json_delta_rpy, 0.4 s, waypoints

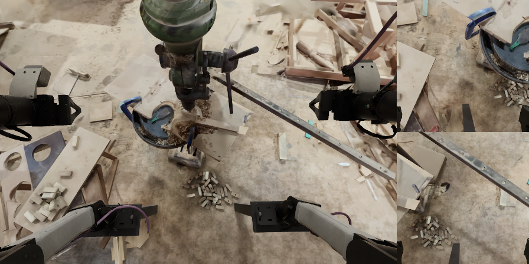R 280 -356 310, 50 1 -86, 1 -100 0, 90. L 276 353 300, 45 -2 -89, 0 -100 2, 90. Camera 58 1 718, 35 -2 -94, -2 -100 1

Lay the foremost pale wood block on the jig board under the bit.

{"left": {"position": {"x": 24.1, "y": 15.7, "z": -14.7}, "rotation": {"roll": -4.4, "pitch": 1.1, "yaw": 8.5}}}
